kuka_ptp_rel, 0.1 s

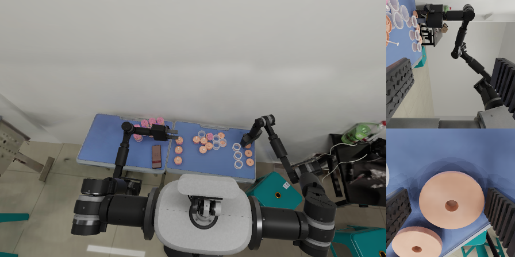R joints -51 70 57 -76 35 101 -13, 553 -313 22, -1 -1 -100, 62 -79 0, 64. L joints -103 -88 94 -93 -92 88 -15, 487 171 207, -4 -100 0, -1 0 100, 66. Camera -91 36 1301, 50 3 -87, 8 -100 1

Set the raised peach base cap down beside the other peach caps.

R: PTP_REL {A1 0.78, A2 -0.16, A3 0.22, A4 -1.60, A5 0.64, A6 2.16, A7 0.82}
R: GRIP(64.2)
L: GRIP(65.9)
